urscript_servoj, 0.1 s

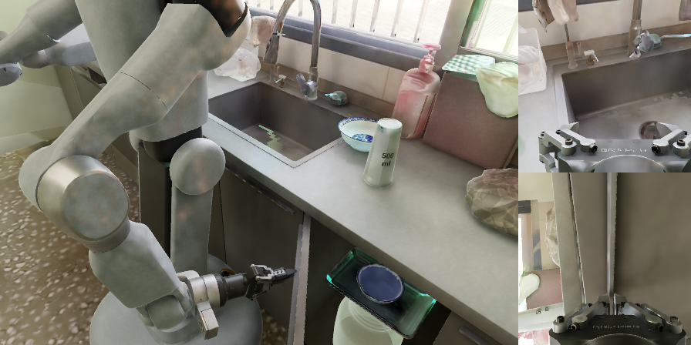R joints -127 77 27 74 122 -2 -68, 54 -391 -80, 93 -33 -15, -11 15 -98, 7. L joints 128 -70 -73 -136 -27 30 31, 311 330 138, 79 -24 -56, -30 -95 -2, 102. Camera -354 -729 596, 54 60 -59, 75 -67 0
servoj([-2.2223, 1.3451, 0.4770, 1.2969, 2.1334, -0.0288, -1.1947]) # right
rq_move(238) # right
servoj([2.2299, -1.2289, -1.2748, -2.3823, -0.4708, 0.5181, 0.5374]) # left
rq_move(0) # left

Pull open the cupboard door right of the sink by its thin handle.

servoj([-2.2206, 1.3575, 0.4220, 1.2994, 2.1946, 0.0331, -1.2275]) # right
rq_move(255) # right
